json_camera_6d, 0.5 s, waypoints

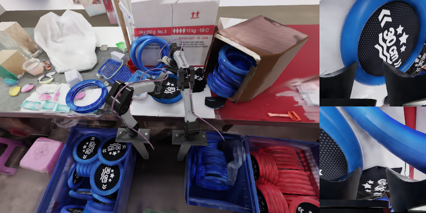R 143 -296 1125, -2 24 97, 38 -89 23, 55. L 10 -99 995, -4 -2 100, 46 -89 0, 57. Camera 866, -4 -52 -85
{"right": {"position": [0.143, -0.296, 1.125], "rotation": [-0.923, -0.377, 0.073, 0.383, -0.895, 0.230], "gripper": 0.055}, "left": {"position": [0.010, -0.099, 0.995], "rotation": [-0.886, -0.461, -0.050, 0.461, -0.887, 0.000], "gripper": 0.057}}

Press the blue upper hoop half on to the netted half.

{"right": {"position": [0.144, -0.277, 1.139], "rotation": [-0.922, -0.378, 0.087, 0.387, -0.881, 0.272], "gripper": 0.056}, "left": {"position": [0.007, -0.090, 1.003], "rotation": [-0.881, -0.471, -0.051, 0.470, -0.882, 0.029], "gripper": 0.056}}
